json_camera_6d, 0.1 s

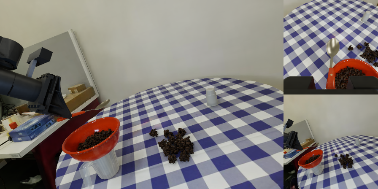R -217 61 478, 63 30 72, 76 -4 -64, 15. Camera 339, -30 -90 -31
{"arm": {"position": [-0.217, 0.061, 0.478], "rotation": [0.159, -0.954, 0.256, 0.764, -0.045, -0.644], "gripper": 0.015}}

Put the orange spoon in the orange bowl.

{"arm": {"position": [-0.214, 0.068, 0.432], "rotation": [0.119, -0.941, 0.315, 0.812, -0.090, -0.576], "gripper": 0.000}}
